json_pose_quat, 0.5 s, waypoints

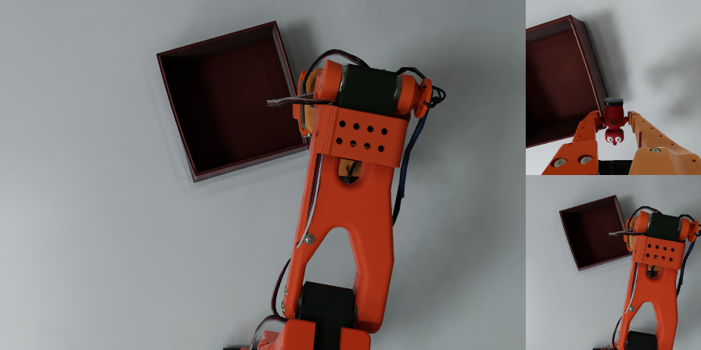R 247 -28 83, 6 -1 -100, 4 -100 1, 25. Camera 172 42 577, 4 -4 -100, 4 -100 4
{"arm": {"position": [0.247, -0.028, 0.083], "rotation": [0.004, 0.999, 0.019, 0.028], "gripper": 0.025}}

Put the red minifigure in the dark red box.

{"arm": {"position": [0.240, 0.024, 0.082], "rotation": [-0.001, 0.993, 0.118, 0.008], "gripper": 0.022}}
